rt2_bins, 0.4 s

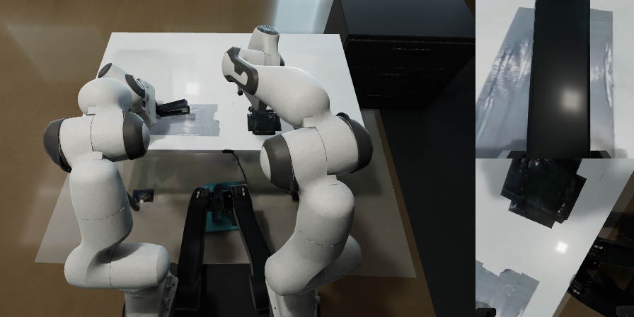R 592 -93 221, -11 21 -97, -90 -43 1, 78. L 655 275 81, 8 -44 -90, -99 -15 -2, 34. Camera -136 -48 1034, 50 -1 -86, -1 -100 1

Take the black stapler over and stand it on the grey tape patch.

0 124 123 131 128 129 128 2 139 163 106 130 127 112 255
